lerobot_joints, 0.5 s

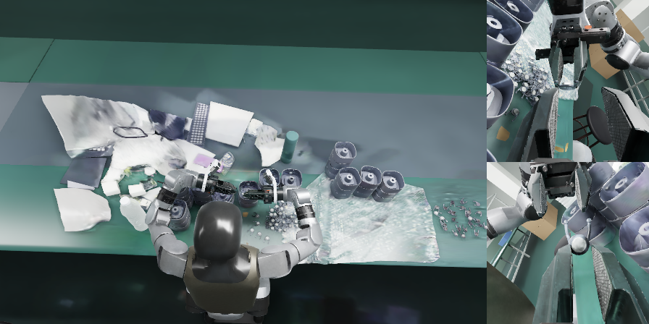R joints -43 -48 16 13 64 57 71, 266 -60 179, -3 100 -7, 68 -3 -74, 15. L joints -60 39 -20 9 -65 69 -56, 274 -14 207, -13 -97 -19, -75 -3 66, 32. Camera -197 -50 1141, 53 0 -85, 3 -100 2
{"right_j1.pos": -42.7, "right_j2.pos": -48.2, "right_j3.pos": 16.1, "right_j4.pos": 12.8, "right_j5.pos": 63.7, "right_j6.pos": 57.3, "right_j7.pos": 70.7, "right_grip.pos": 18, "left_j1.pos": -60.4, "left_j2.pos": 39.5, "left_j3.pos": -19.7, "left_j4.pos": 9.0, "left_j5.pos": -64.7, "left_j6.pos": 69.5, "left_j7.pos": -55.7, "left_grip.pos": 39}

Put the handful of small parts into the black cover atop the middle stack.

{"right_j1.pos": -43.9, "right_j2.pos": -47.7, "right_j3.pos": 15.7, "right_j4.pos": 13.3, "right_j5.pos": 64.1, "right_j6.pos": 56.7, "right_j7.pos": 71.5, "right_grip.pos": 0, "left_j1.pos": -61.7, "left_j2.pos": 39.8, "left_j3.pos": -20.9, "left_j4.pos": 10.7, "left_j5.pos": -63.3, "left_j6.pos": 69.4, "left_j7.pos": -56.6, "left_grip.pos": 37}
